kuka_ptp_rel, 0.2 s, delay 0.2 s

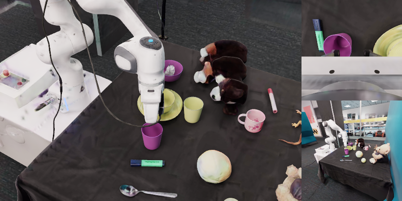R joints -15 -8 2 -139 -5 138 7, 478 -117 118, 6 -11 -99, -48 87 -12, 53. Camera 904 -864 982, -37 64 -68, 87 50 0

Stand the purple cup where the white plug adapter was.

PTP_REL {A1 0.01, A2 -0.01, A3 -0.06, A4 -0.01, A5 0.00, A6 0.05, A7 -0.15}
GRIP(54.3)
